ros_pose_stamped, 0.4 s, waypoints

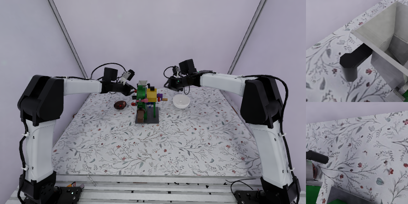R 541 -71 178, 55 58 -60, 27 -80 -53, 38. L 553 153 151, 60 -60 -53, -70 -71 2, 35. Camera -74 2 598, 74 3 -67, 2 -100 -2
right_pose: {position: {x: 0.5406, y: -0.0715, z: 0.1781}, orientation: {x: -0.893, y: -0.038, z: -0.323, w: 0.312}}
right_gripper: {position: 0.0375}
left_pose: {position: {x: 0.5527, y: 0.1534, z: 0.1512}, orientation: {x: 0.810, y: -0.327, z: 0.447, w: 0.191}}
left_gripper: {position: 0.0353}

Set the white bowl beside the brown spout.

right_pose: {position: {x: 0.5005, y: -0.1281, z: 0.1455}, orientation: {x: -0.930, y: -0.200, z: -0.296, w: 0.091}}
right_gripper: {position: 0.0381}
left_pose: {position: {x: 0.5277, y: 0.2207, z: 0.1181}, orientation: {x: 0.911, y: -0.161, z: 0.368, w: 0.095}}
left_gripper: {position: 0.0358}
